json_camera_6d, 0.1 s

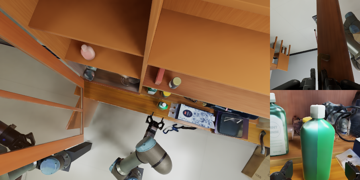R 191 209 1393, 42 -77 47, 89 44 -8, 86. L -482 302 813, 63 66 42, 67 -73 14, 12. Camera 1919, 0 -18 -98
{"right": {"position": [0.191, 0.209, 1.393], "rotation": [0.147, -0.458, -0.877, 0.894, 0.442, -0.081], "gripper": 0.086}, "left": {"position": [-0.482, 0.302, 0.813], "rotation": [-0.395, -0.198, 0.897, 0.673, -0.727, 0.135], "gripper": 0.012}}

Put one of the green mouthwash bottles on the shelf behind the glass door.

{"right": {"position": [0.195, 0.201, 1.397], "rotation": [0.149, -0.456, -0.877, 0.893, 0.444, -0.080], "gripper": 0.086}, "left": {"position": [-0.482, 0.302, 0.812], "rotation": [-0.395, -0.198, 0.897, 0.672, -0.728, 0.135], "gripper": 0.012}}
